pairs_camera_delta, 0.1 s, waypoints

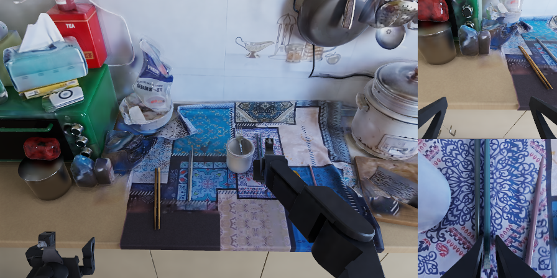R 194 126 1087, 2 30 95, 100 4 -4, 15. L -342 259 793, 2 -41 91, 100 0 -2, 99. Camera 872, 1 -70 -71

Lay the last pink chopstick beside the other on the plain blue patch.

R: position x=-1 y=-19 z=-8 rotation rx=+0.5 ry=+0.0 rz=+0.1 grip=+3 | L: position x=+1 y=+0 z=+0 rotation rx=+0.1 ry=+0.0 rz=+0.3 grip=-1
